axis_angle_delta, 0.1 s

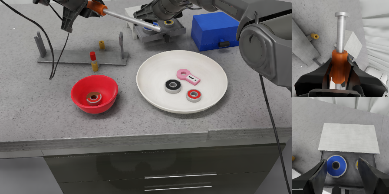R 558 -80 86, 67 26 -69, 36 -93 1, 59. L 501 69 149, 56 -43 -70, 56 -42 71, 24. Camera -133 -34 480, 69 -1 -72, -4 -100 -2

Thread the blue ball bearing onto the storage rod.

right position: -0.2 1.3 0.4; rotation: 0.49 0.15 0.86 0.8; gripper: 6.0
left rotation: 0.37 -0.93 0.04 0.1; gripper: 0.0
